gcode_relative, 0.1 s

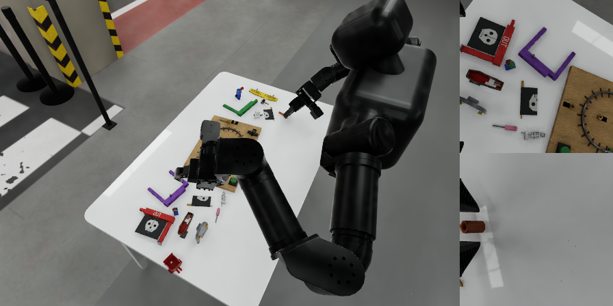R 339 -394 19, 38 -11 -92, 29 96 0, 29. L 370 382 357, 38 -19 -91, -84 -49 -24, 100. Camera 49 745 1082, 31 -55 -78, -87 -50 0

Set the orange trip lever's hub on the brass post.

T1 G91 G1 X0.0 Y0.0 Z0.0 A0.0 B0.0 C0.0 S0.0
